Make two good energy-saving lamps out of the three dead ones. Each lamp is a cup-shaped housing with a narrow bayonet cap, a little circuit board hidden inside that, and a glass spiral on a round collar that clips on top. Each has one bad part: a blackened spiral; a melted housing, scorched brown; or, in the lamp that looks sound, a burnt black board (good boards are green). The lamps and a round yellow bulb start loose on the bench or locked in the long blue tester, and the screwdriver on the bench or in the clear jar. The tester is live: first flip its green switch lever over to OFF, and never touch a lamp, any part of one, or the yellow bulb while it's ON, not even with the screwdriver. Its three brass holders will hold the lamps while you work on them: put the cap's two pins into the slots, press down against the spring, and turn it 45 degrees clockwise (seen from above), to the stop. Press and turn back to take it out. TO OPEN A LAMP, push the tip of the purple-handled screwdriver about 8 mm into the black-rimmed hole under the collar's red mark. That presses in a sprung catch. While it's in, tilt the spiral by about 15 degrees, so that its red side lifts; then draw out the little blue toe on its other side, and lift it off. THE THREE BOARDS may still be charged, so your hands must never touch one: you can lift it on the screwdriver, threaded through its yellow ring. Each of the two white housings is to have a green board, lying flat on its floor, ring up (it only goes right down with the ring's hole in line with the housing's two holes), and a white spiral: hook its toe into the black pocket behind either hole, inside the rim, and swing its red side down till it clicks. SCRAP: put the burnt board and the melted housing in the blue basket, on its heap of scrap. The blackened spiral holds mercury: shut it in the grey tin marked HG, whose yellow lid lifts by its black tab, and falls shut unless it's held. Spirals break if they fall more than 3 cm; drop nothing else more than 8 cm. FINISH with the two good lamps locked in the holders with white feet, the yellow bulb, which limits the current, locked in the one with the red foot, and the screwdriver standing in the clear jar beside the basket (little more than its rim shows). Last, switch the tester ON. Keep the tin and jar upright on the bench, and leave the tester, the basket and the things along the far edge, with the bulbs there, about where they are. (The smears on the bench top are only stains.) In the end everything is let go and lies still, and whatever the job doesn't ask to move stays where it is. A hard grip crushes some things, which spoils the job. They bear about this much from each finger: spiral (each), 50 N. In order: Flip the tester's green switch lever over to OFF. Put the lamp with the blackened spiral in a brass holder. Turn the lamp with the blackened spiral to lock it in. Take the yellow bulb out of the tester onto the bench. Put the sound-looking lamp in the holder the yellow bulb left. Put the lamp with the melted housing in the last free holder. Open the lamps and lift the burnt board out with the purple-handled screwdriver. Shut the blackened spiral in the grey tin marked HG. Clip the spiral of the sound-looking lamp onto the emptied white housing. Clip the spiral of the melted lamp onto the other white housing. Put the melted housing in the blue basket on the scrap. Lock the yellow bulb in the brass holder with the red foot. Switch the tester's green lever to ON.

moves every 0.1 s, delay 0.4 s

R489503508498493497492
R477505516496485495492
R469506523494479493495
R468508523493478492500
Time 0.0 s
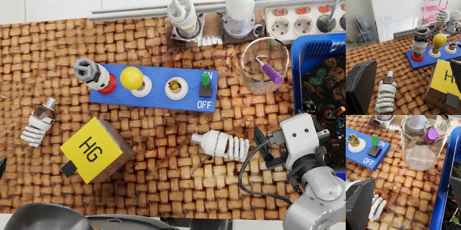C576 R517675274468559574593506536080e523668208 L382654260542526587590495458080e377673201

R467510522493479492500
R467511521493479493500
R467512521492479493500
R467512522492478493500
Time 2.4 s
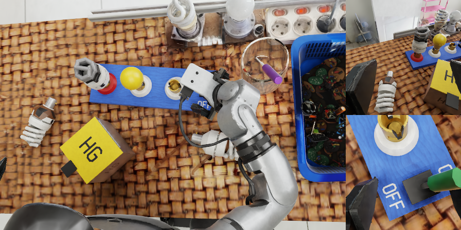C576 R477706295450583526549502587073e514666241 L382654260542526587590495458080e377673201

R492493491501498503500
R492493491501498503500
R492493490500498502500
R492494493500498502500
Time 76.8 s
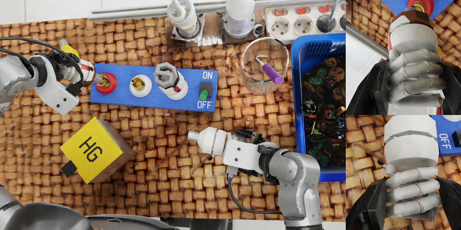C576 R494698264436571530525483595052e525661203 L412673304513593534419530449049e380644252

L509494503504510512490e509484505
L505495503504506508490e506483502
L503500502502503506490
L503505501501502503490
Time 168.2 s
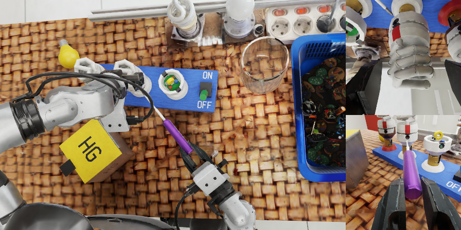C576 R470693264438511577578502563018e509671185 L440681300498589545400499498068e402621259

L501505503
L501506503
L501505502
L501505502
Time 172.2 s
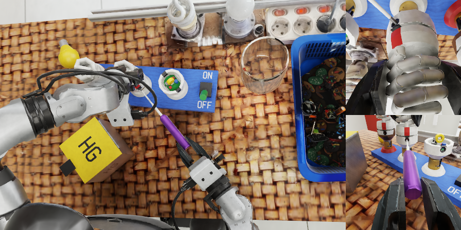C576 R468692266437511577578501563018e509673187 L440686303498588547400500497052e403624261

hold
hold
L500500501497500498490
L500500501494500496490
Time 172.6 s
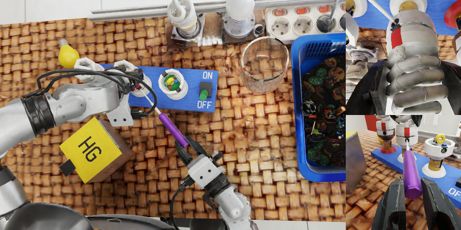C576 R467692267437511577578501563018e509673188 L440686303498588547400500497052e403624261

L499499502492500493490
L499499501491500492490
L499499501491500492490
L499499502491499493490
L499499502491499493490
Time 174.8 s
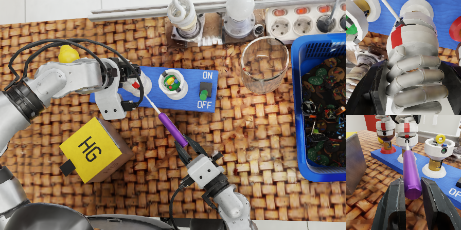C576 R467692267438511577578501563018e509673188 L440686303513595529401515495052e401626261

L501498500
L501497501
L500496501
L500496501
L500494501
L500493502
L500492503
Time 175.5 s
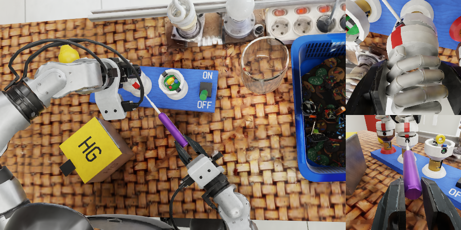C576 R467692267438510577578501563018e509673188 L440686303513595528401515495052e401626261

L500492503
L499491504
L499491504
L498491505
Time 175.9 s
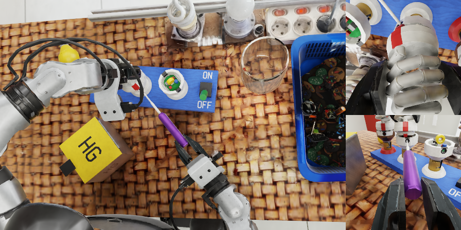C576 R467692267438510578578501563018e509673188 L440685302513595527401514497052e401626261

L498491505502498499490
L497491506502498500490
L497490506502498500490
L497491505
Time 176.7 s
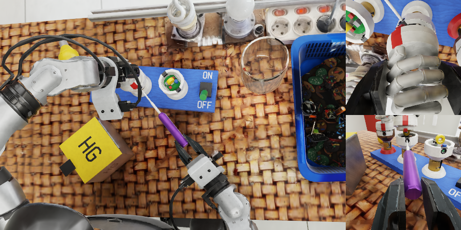C576 R467692267438510578578501563018e509673188 L440682302513596526401514497052e401625261

L498495505
L498496505
L498496504
L498496504
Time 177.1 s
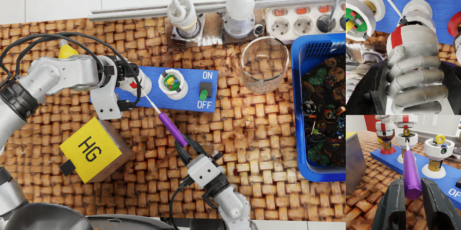C576 R467692267438510578578501563018e509673188 L440681302513596526401514497052e402624261

L499497503
hold
hold
hold
hold
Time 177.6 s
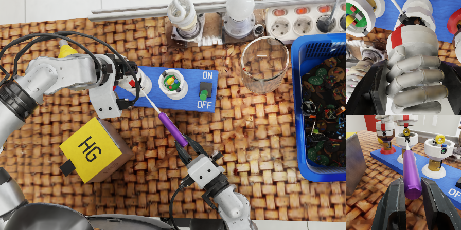C576 R467692267438510578578501563018e509673188 L440680303513595528401515496052e401624260

R501500499 L504497500
R502500497 L509494499501500501490
R504500496 L514492498501500501490
R504500495 L516491497501500501490
R504499495 L516492497
R504499496 L513493498500500501490
R503499497 L513496498
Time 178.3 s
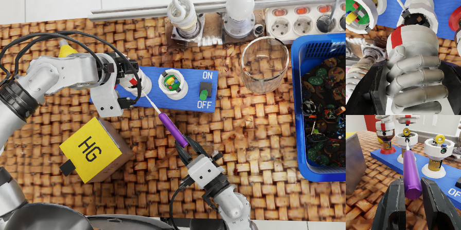C576 R467692267438510578578501562018e509673188 L441678303512595529401514496052e402623261

R503499497 L515499498
R503499496 L517500498499500499490
R504499496 L517501498
R504499497 L516501498498499498490
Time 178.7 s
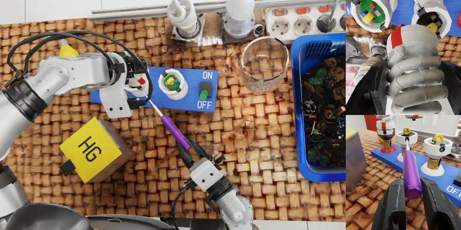C576 R469692266438511577578500563018e509672187 L446675303511595530401512497052e406622261

R504499497 L516502498
R503499497 L514502498
R503499498 L510502499498500499490
R502498499 L508503499
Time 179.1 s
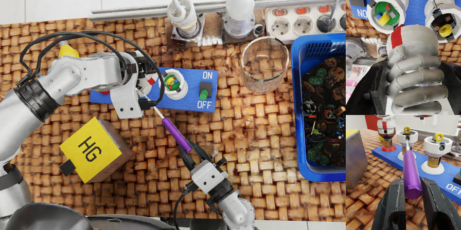C576 R469692264437511577578500563018e509671186 L451675302511595530401512498052e410622261

R502497500 L508505499
R501497500 L509506498
R500496500 L508506498
R500497500 L507505499
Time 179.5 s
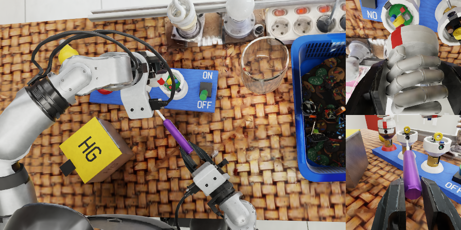C576 R470692264437511577578500563018e509671185 L457675302512595529401514497052e414623262

R500497500 L506505499498500499490
R501498500 L505504499
R501498500 L505504499
R501498501 L505504498
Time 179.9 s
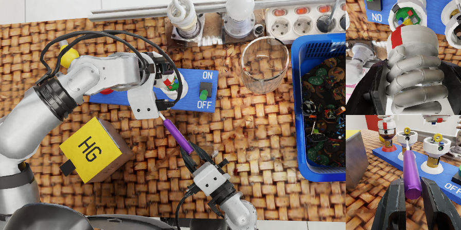C576 R470692264437510577578500563018e509670185 L460676302513595529401514498052e417624262

R501498501 L504504498
R501497501 L502505499
R500496501 L501506499
R499496501 L500507500
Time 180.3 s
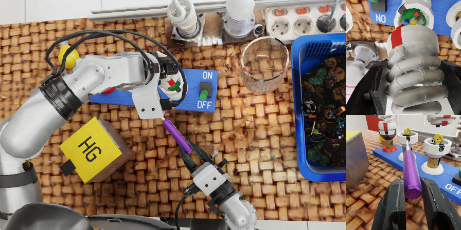C576 R470691263437510577577500563018e509670185 L462677302513595528401515498052e418625263

R499497501 L500507500
R499497501 L499508499
R500497501 L498508500
R499496502 L498509499
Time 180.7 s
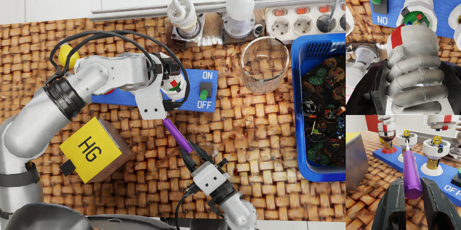C576 R470691264437510577578501563018e510670185 L463678301513595528401515498052e419626263

R499496502 L498509500
R499497501 L498507500
R500498501 L498505499
L499504499
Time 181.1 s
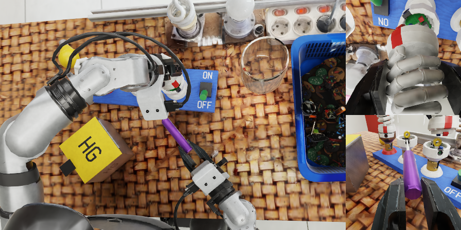C576 R470689264437510577578501563018e510670185 L463679301514595528401515498052e419626263

L499504499
L498503500
L498503500
L499503499
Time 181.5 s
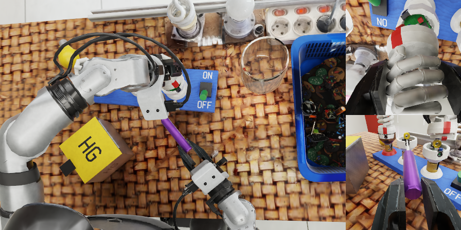C576 R470689264437510577578501563018e510670185 L463681301514595528401515498052e419627263

hold
hold
hold
hold
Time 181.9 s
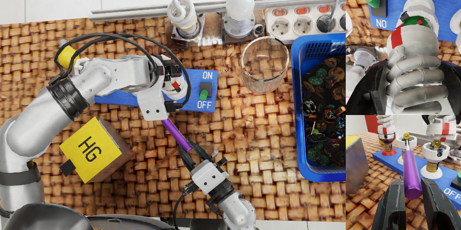C576 R470689264437510577578501563018e510670185 L463681301514595527401515498052e419627263

hold
L499501500499500500490
L499503499498500500490
L499503500
L500503500
L500504500
L500504500
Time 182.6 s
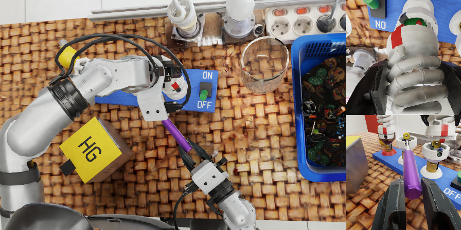C576 R470689264437510577578501563018e510670185 L463682301514595527401515498052e419627263

L500505500
L501504500
L501504500
L501504500
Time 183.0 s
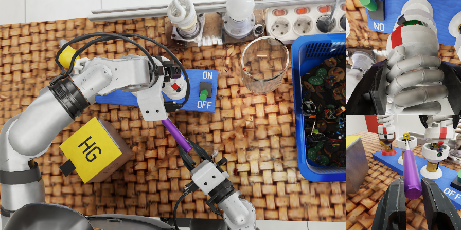C576 R470689264437510577578501563018e510670185 L462683301514596525401515497052e419628264

L500502501
L500503501
L500504500
L500503500
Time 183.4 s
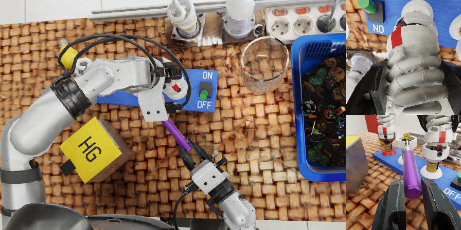C576 R470689264437510577578501563018e510670185 L462685301514596525401515497052e419629264

L499502501
L498502502
L497502503
L497502504
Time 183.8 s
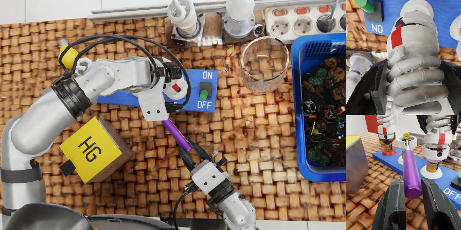C576 R470689264437510577578501563018e510670185 L462686301514596525401515497052e419629264

L496502504
L495502504
L496502502
L497501501
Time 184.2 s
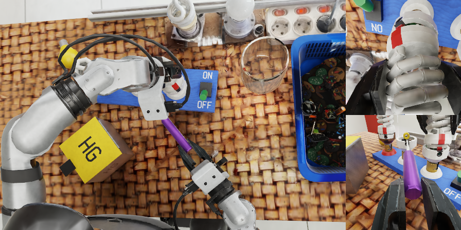C576 R470689264437510577578501563018e510670185 L462686302514596526401515497052e419630264

L497501501
L497501501
L497501501
L498501501
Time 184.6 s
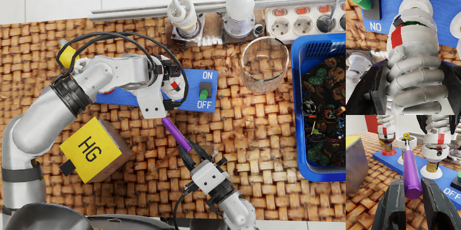C576 R470689264437510577578501563018e510670185 L461686303515596525401516498052e419630264

L498501501
L499501501
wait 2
L500501499502500502490
L501502499504500504490
L501503498506500505490
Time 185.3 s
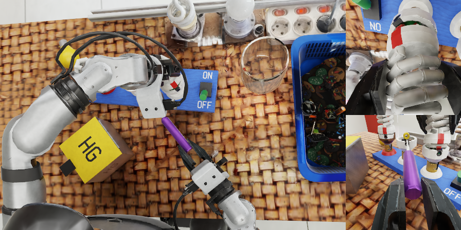C576 R470689264437510577578501563018e510670185 L461686303515596525401516498052e419630264

L501503497506500506490
L502504496509500508490
L503505494511500510490
L502508493509501510490
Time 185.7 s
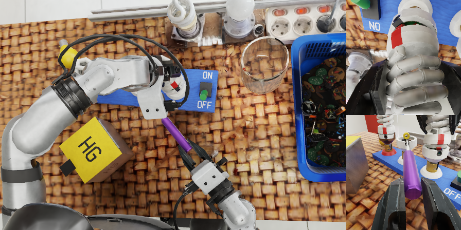C576 R470689264437510577578501563018e510670185 L461686303513595528401514498052e419630264

L501509492505501507490
L501511491502502506490
L500514490500502505490
L499516489498503505490
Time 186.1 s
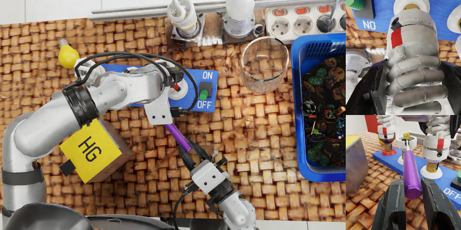C576 R470689264437510577578501563018e510670185 L462687302504592538400505499052e421628263

L499517488497503504490
L498516488496503504490
L498515489496502503490
L498512491496502502490
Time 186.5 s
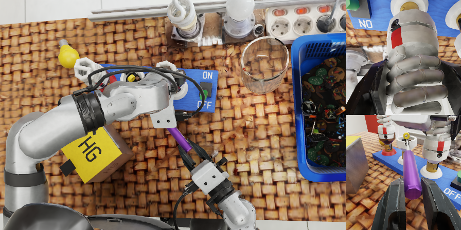C576 R470689264437510577578501563018e510670185 L462687301499590544400500498052e423627263

L499508494497502502490
L500505495498502501490
L500504495498502501490
L501501497498501500490
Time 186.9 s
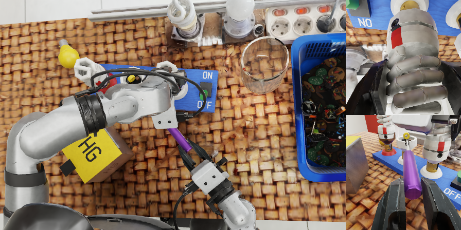C576 R470689264437510577578501563018e510670185 L463687301498589546400499497052e424627262

L501498498499501499490
L502495500
L503495500500501499490
L503496500
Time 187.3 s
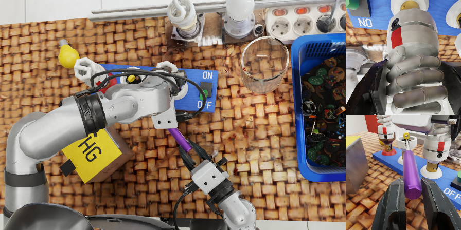C576 R470689264437510577578501563018e510670185 L463687301498589546400499498052e424627262

L503497499
L503497499
L503497499
L503497499
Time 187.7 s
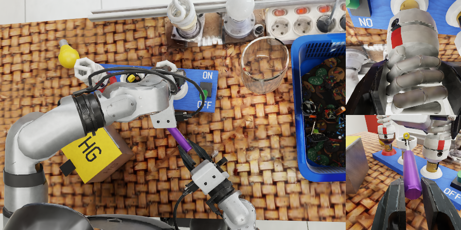C576 R470689264437510577578501563018e510670185 L463686302499589545400500499052e423627262

L502498499
L502498499
L502498500
L502498500
L502498500
L501498500
L501498500
hold
R497500504 L501500500500500500514
R494500508 L500501501500500500511
R491500510 L499502501500500501508
R490500510 L497505500
R493501506 L497499497
R496501502 L497494495
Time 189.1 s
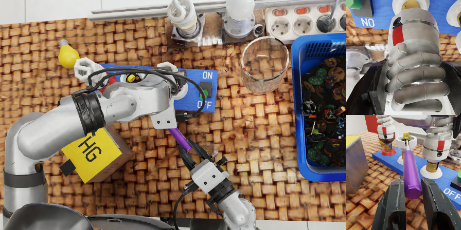C576 R469689265438511577578501563018e510670186 L463686301500589545400500499058e423626262

L497490493
L497489492
L497490492
R498500500 L494491493499499501507
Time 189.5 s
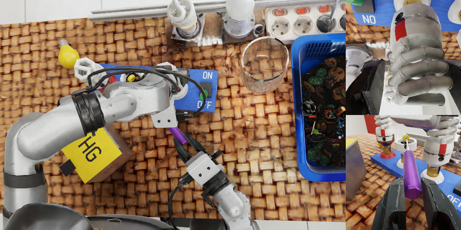C576 R467689268438511577578502563018e510673189 L464684301500589546400500499062e423626262

R498500501 L489492495499498501507
R498500502 L486492496500498502505
R498500502 L486492497
R498500502 L487493496500499503500
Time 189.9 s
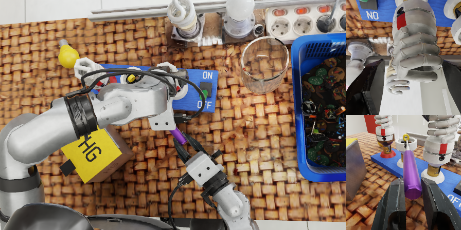C576 R467689268438511577578502563018e510673189 L463679300500589546400500500063e422622261

R499500502 L486493497
L489496497
R499500502 L487498498500498502500
R498500502 L485500499500498503500
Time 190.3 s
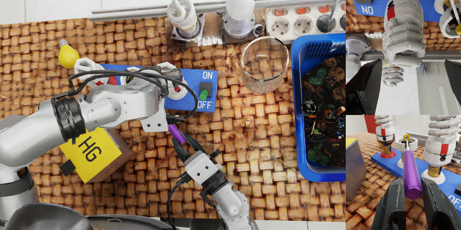C576 R466689269438511577578501563018e510673189 L460674299498588548400499498068e419619260

R498500503 L482499501501497503500
R498500502 L481499502501498503500
R498499503 L481499502501498503500
R498500503 L480499503501498504500
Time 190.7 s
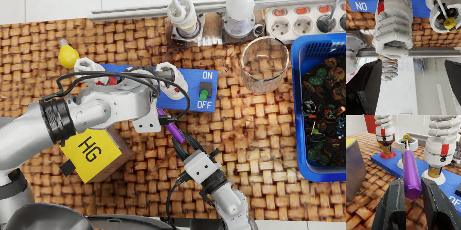C576 R466689269438511577578501563018e510674190 L457671298497587549400498497068e416616258

R497499503 L480499502501498504500
R498500502 L480499502501498504500
R497500504 L480500502501498503500
R496500506 L480501502500498504500
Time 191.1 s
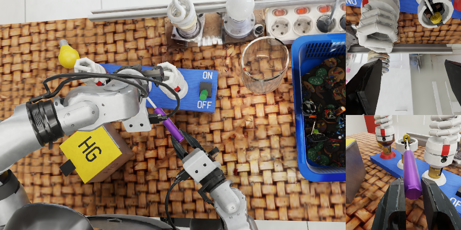C576 R465689270438511577578501563018e510674191 L451668299494586550400497494068e412615257

R495500507 L480500502500498504500
R495501506 L481500501500499504500
R495502506 L480500501501499503500
R494501507 L480501502501499503500
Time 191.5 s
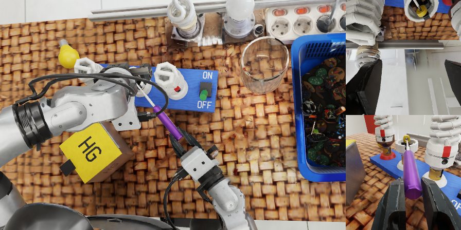C576 R465689271438511577578501563018e510675191 L447666299492585552400495492068e409613256

R495502507 L480501502501498504500
R495502507 L481501502500498504500
R497502504 L481504501500499503500
R499502502 L480507500
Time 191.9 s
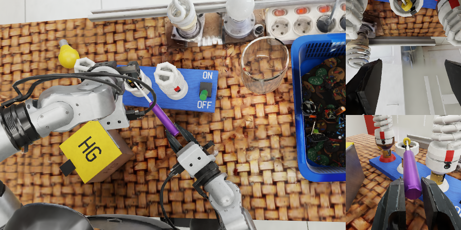C576 R463688273437510577578501563018e509677194 L440664300489584553401494490068e405612254

R500502501 L480509499500501501500
L482509499
R500498501 L482509499500502502500
R500496501 L483509499
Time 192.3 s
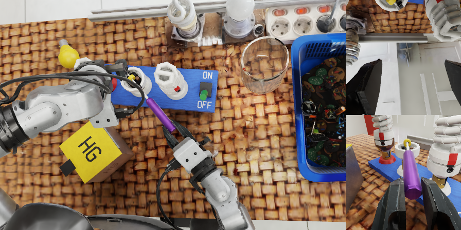C576 R461689275437510577578501563018e508678196 L434663301486583554401492488068e401612253

R500493500 L482509499500502502500
R500492500 L483510499
R501492501 L486513499499502500500
R501493501 L490515498498503500500
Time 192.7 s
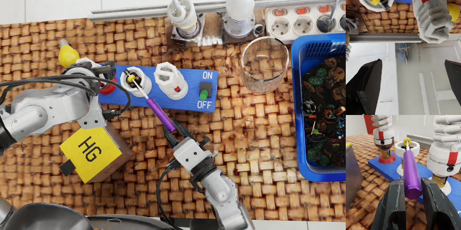C576 R461689275438511577578501563018e508678196 L428664301487582556401492488068e396612251

R501493501 L492517497498503500500
R501493501 L492517496497504500500
R501494501 L493516496498503500500
R501494501 L493515497498503500500
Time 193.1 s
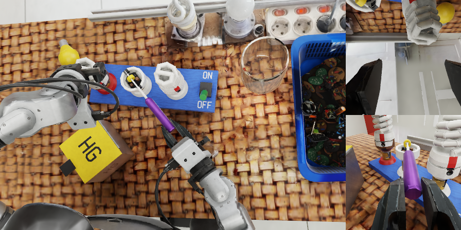C576 R461687275438511577578501563018e509678196 L424665301489582557401494489068e391614249

R500495501 L495514497498502500500
R500494501 L495512497
R500494501501500501490 L496512496497502501500
R501494501 L495512497498502501500
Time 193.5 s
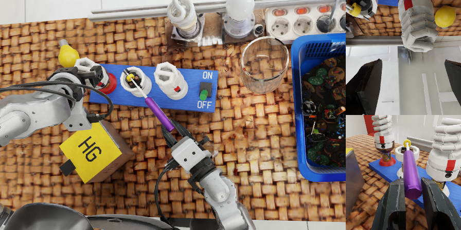C576 R461686275438511577578501563018e509678196 L422668300492582557400496493068e389615248

R501494501502500501490 L495513497497502500500
R501494501 L495513497498502500500
R501494500502500501490 L496512496498502500500
R500493500 L496512496498502501500
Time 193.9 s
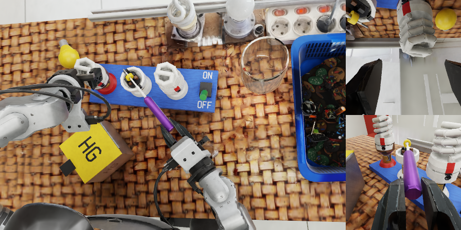C576 R461685275438511577578501563018e510678197 L421670300494582557400497494068e387616248

R500493500502500502490 L496512496497502501500
R501494500 L496512497497502501500
R501494501502500502490 L496512496497502500500
R501494501 L496512497
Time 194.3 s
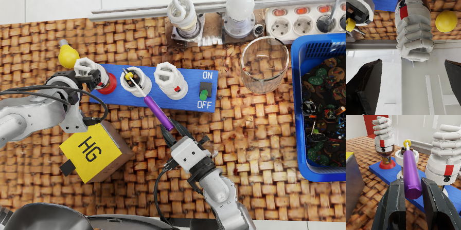C576 R461684275438510578578501563018e510678197 L420671300496582557400498496068e386617247

R501494500 L496512497
R501495500502500502490 L496512496
R500495500 L497510496498501501500
R501497500 L497509497
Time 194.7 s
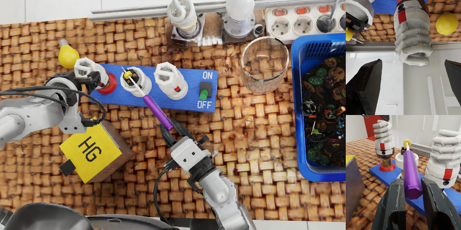C576 R461682275438508578578500563018e510678197 L419673300498583556400499498068e385618247

L498508497
L498508497
L498508497
L499508497
